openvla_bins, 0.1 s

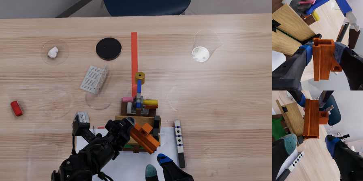R 43 162 635, -37 -78 50, 41 -62 -67, 45. L -17 83 677, 54 -42 73, 41 -62 -66, 30. Camera 814, 0 -33 -94

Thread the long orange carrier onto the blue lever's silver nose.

128 128 128 128 128 128 125 128 128 126 129 130 126 53
